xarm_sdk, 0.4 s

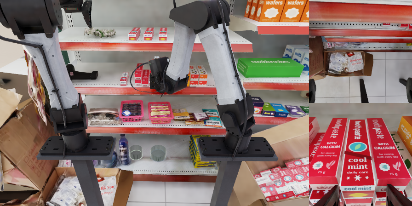R 405 -23 44, 96 -2 -29, -1 -100 2, 52. L 275 277 305, 44 -2 -90, 2 -100 3, 98. Camera -411 -5 414, 85 2 -52, 2 -100 -1
right.set_servo_cartesian([405.2, -23.3, 44.4, 175.7, -72.9, 3.5])
right.set_gripper_position(454)
left.set_servo_cartesian([275.4, 276.9, 304.7, 177.9, -26.2, 2.1])
left.set_gripper_position(850)

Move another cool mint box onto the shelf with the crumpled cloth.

right.set_servo_cartesian([410.3, -18.3, 49.3, 177.3, -73.4, 2.5])
right.set_gripper_position(282)
left.set_servo_cartesian([275.4, 276.8, 305.0, 178.0, -26.2, 2.0])
